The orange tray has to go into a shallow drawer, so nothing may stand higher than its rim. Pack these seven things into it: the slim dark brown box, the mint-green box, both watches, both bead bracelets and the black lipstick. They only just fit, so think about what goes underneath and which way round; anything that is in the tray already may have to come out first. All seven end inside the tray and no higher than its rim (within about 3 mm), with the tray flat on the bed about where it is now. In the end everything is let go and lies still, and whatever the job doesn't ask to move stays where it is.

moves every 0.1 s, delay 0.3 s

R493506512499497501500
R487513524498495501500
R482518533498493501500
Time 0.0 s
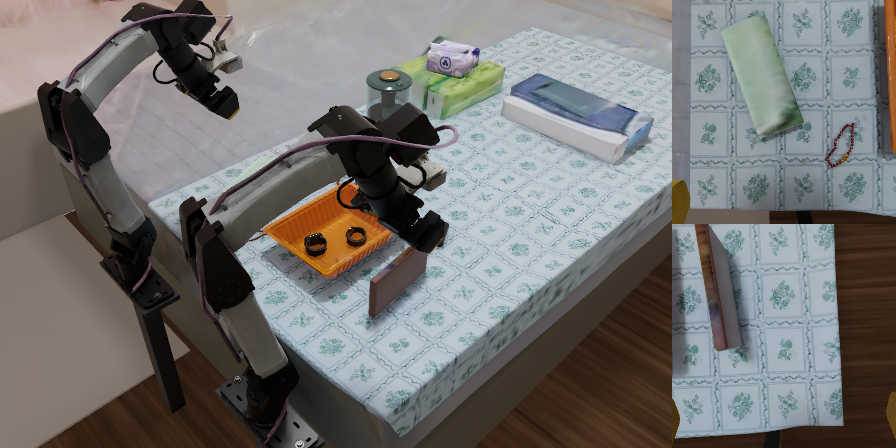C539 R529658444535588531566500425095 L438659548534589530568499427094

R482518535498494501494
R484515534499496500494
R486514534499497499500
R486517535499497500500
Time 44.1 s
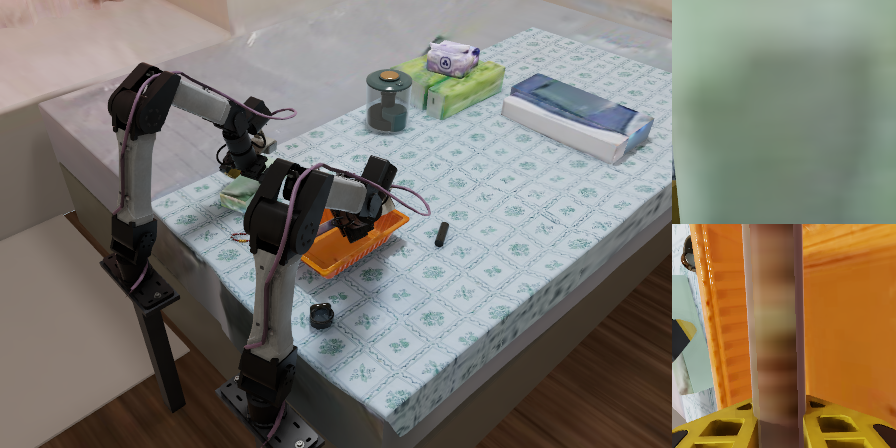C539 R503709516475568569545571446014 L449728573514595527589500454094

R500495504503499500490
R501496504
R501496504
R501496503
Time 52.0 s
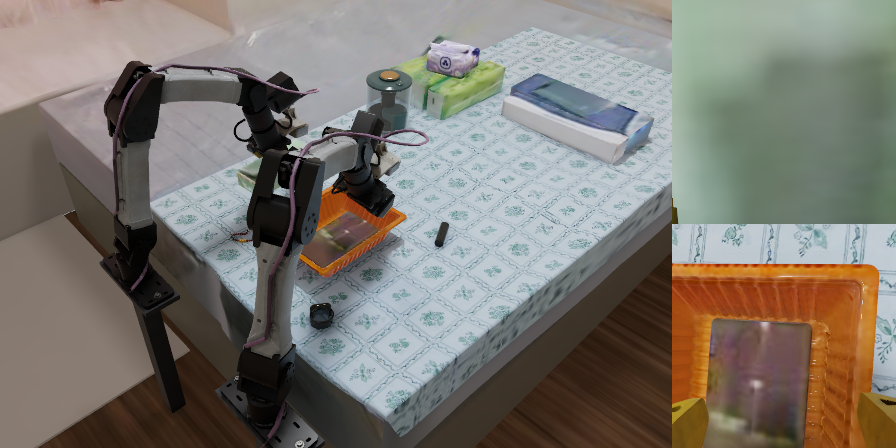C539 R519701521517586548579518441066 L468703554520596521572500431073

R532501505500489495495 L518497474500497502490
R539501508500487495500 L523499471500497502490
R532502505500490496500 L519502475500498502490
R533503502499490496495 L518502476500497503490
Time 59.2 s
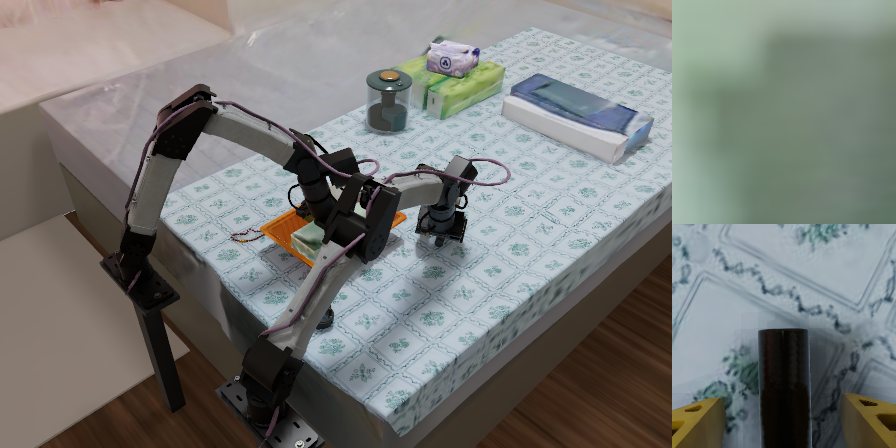C539 R562731525515588544595500468052 L499725521524596516571494430094

R500497501 L503483499486503484500
R500498501 L501484499484503483500
R500498501 L502483499483503482500
R500497501 L503483498488503485500
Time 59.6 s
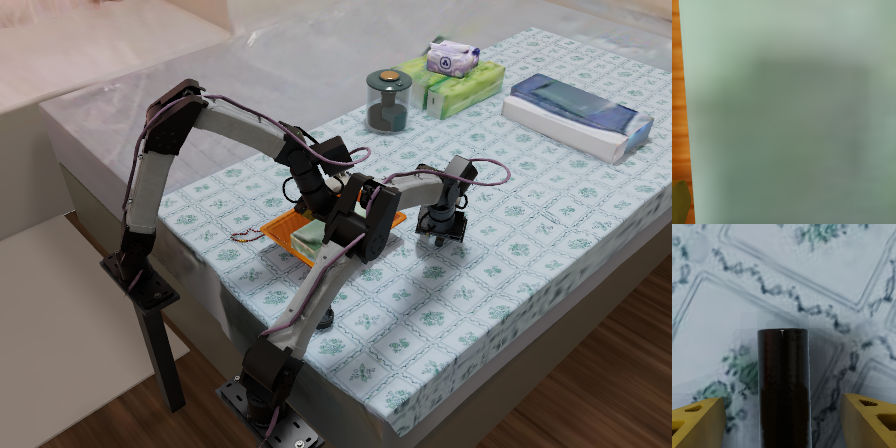C539 R562731525515588544595500468052 L498722522535594507570479432094

R500498501 L502488498492503490500
R500498501 L502491499496503495500
R500498501 L501493500497502497500
R500498501 L500493500498502497500
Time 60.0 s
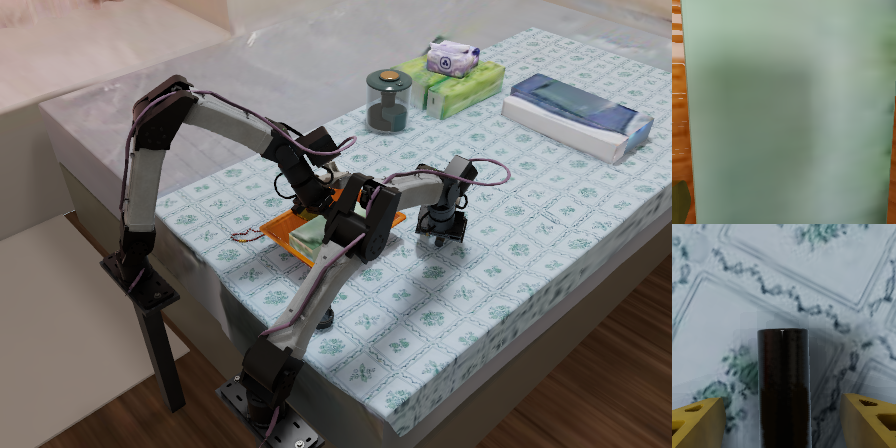C539 R562731525515588544595500468052 L499719522547588496566462435094

R500497501 L500493500498502497500
R500498501 L500493500498502497500
R500498501 L500493500498502497500
R500498501 L500493500498502497500
R500498501 L500493500498502497500
R500498501 L500493500499502498500
R500498501 L500494500
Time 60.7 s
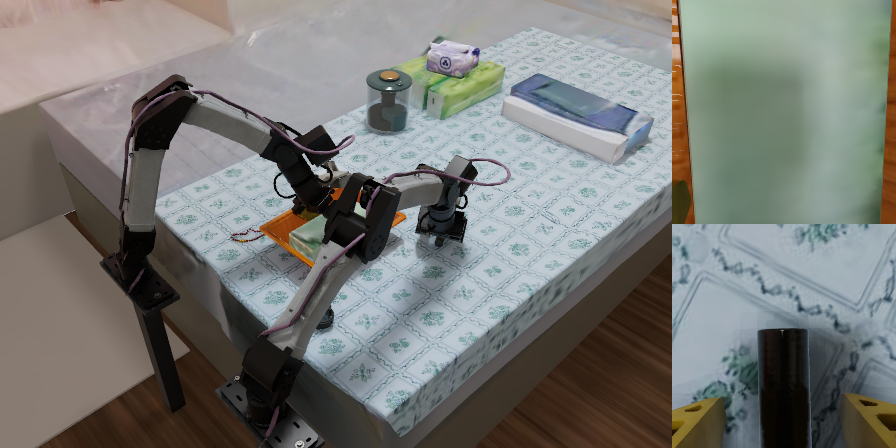C539 R562731525515588544595500468052 L499719522547588494565461435094

R500498501 L500496500
R500498501 L500496500
R500498501 L500496500
R500498501 L500496500
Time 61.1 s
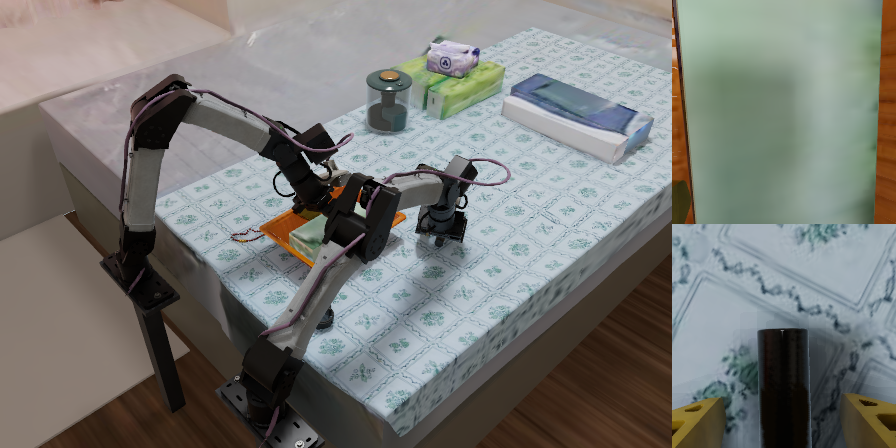C539 R562731525515588544595500468052 L499719522549587493564459435094

R500498501 L500496500
R500498501 L500496500
R500498501 L500497500
R500498501 L500497499
R500498501 L500498499
R500498501
R500498501
R500498500
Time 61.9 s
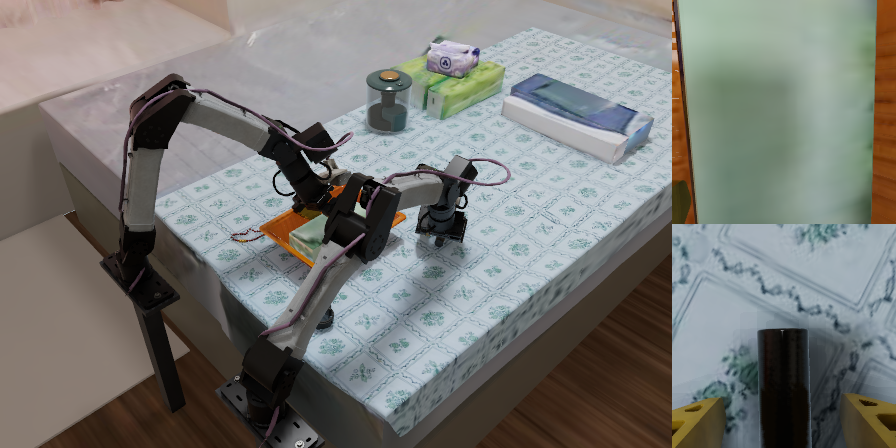C539 R562731525515588544595500468052 L499718522549587493564459435094

R500498501
R500498501
R500498501
R500498501500500500460 L505499496
R500498501500500500460 L508499492499500499500
R500499500500500500468 L512500489
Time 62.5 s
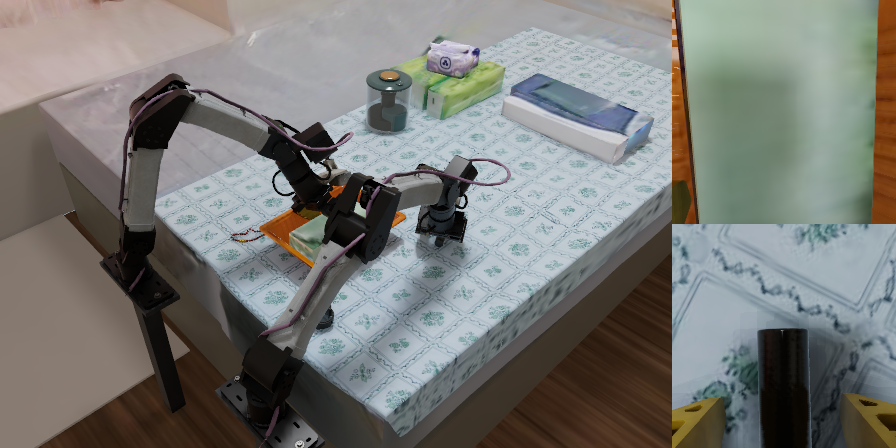C539 R562731525515588544595500468052 L499718522549587493564459435094

R499500499499500500481 L514500487
R499501499499500501481 L516501487
R499501499499500501481 L515503489
L514505491
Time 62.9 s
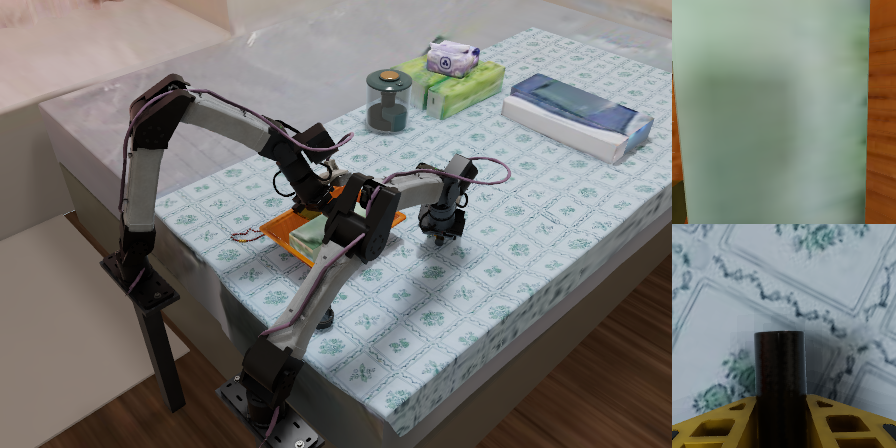C539 R562730526515588545595500468019 L500717520549587492563458435094

R499502499 L513508493499498500500
R498503499 L512510493
R499503499 L512511493
R499504499 L513511493
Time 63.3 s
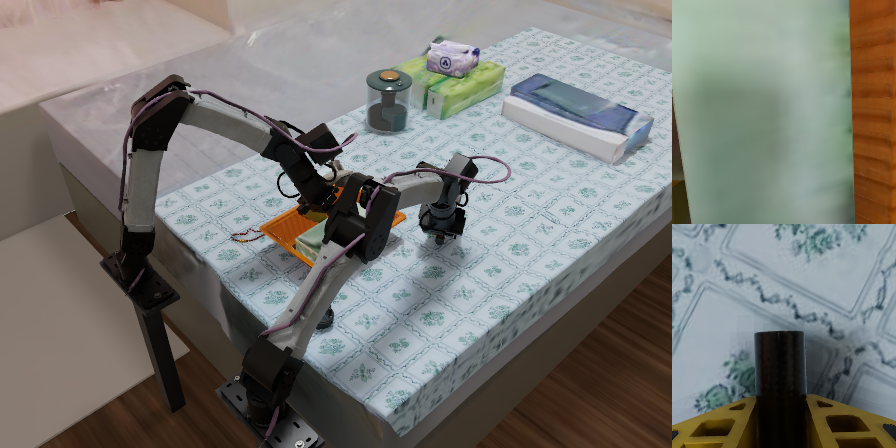C539 R562730526515588545595500468019 L503715517550586492562457434094

R499504499 L512511494
R499504499 L510510496
R499504499 L508510498
R499504499 L508510498
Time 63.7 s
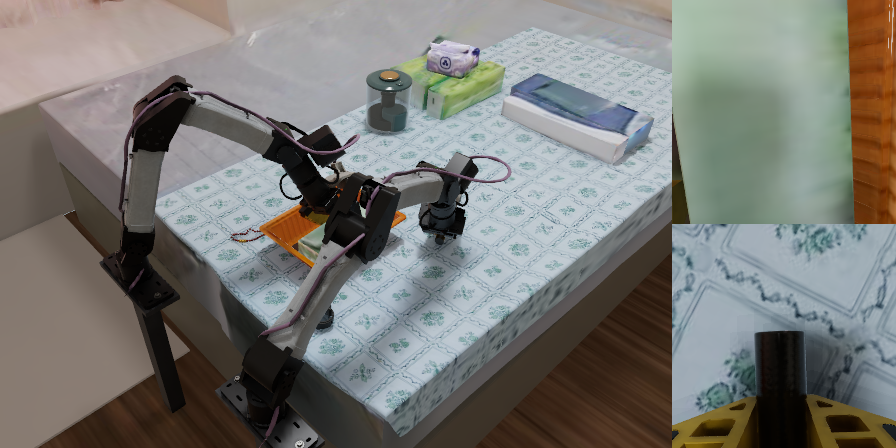C539 R562729526515588545595500468019 L504716515550586492563457435094

R499504499 L508510498
R499504499 L508510498
R499504500 L508510498
R499504500 L508510498
R499504500 L507509498
R499503500 L504505498
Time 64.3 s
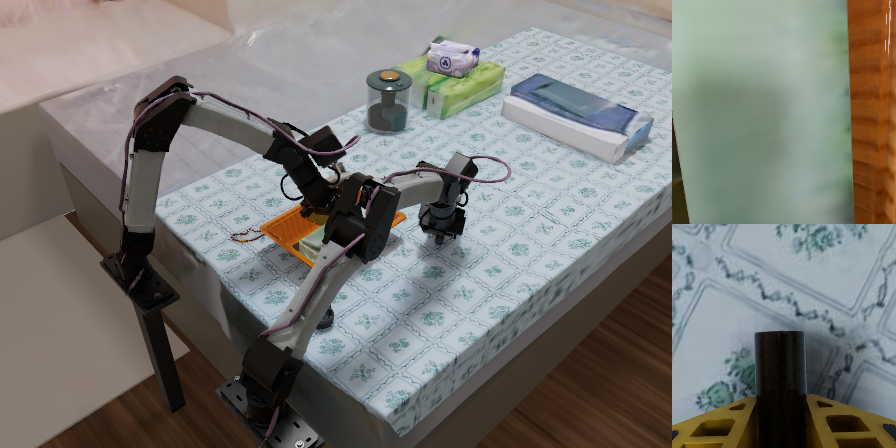C539 R562730526515588544595500468019 L504716515550586492563457435094

R499504500 L502501499
R499504500
R499503500
R499503500
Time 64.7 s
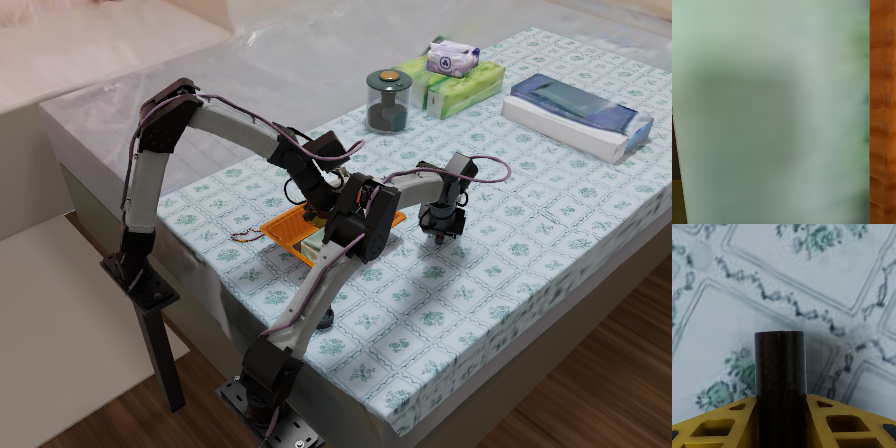C539 R562730526515588544595500468019 L506718515550586492564457436094

R500503500
R499503500
R499503500
R499504500
R499504500
R499504500
R499504500
R499504500
R499504500
R499504500
R500504499
R500503499 L496491504
R500504499 L492482509
R499504500 L493470508501500496500
R500503500 L494459506502501492500
R499491500501500499490 L493446510504499488500
R500478500502500498490 L491440515505496487500
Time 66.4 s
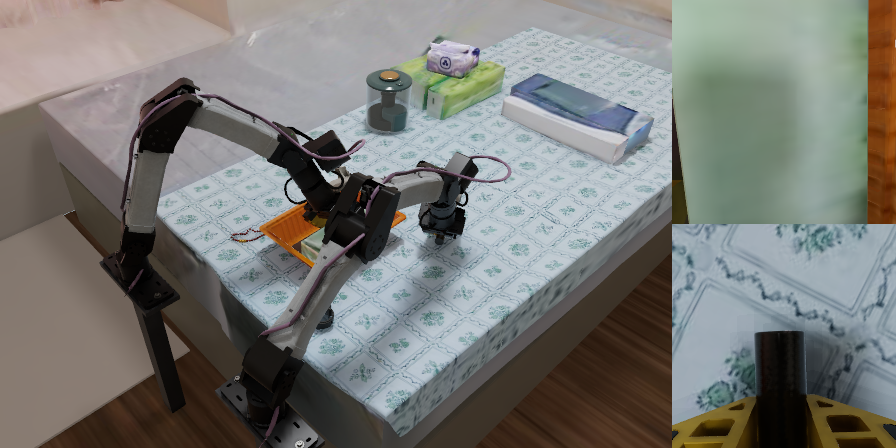C539 R562729526515588544595500468019 L506717515550586492564457436094

R500464500504500497490 L487459525505492494500
R500449500505500496490 L484481532504489502500
R501436501506500495490 L482499537503486508500
R501430502507500494490 L480506539502485511500
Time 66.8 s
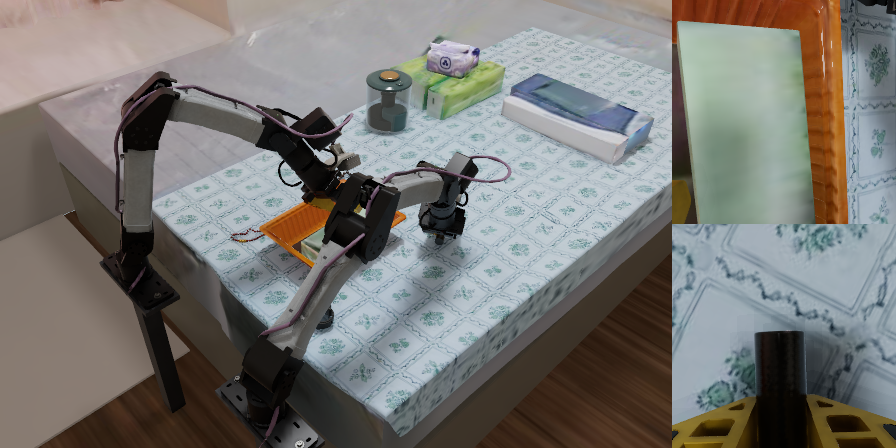C539 R562729525515589544595500468019 L506700519562578496558451435094

R501432501507500494490 L480510539502484513500
R499438499506500496490 L479512539502484514500
R490444498504501499490 L478513540502483515500
R480447499504503501490 L476513541503483516500
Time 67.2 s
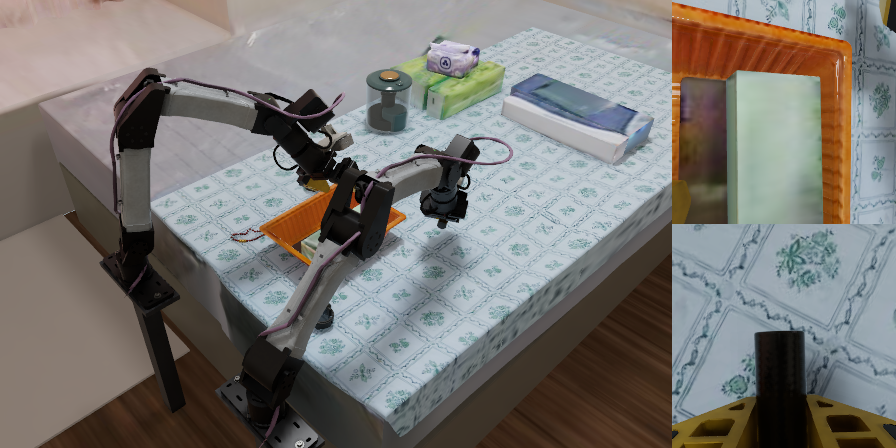C539 R563713527519585549595497468019 L503697529559580506568455442094

R475453497503504503490 L477512539502484515500
R465466499501506506490 L476513538502484515495
R457479501500507508490 L475513537502484515495
R451491501499508511490 L474512538502484515500
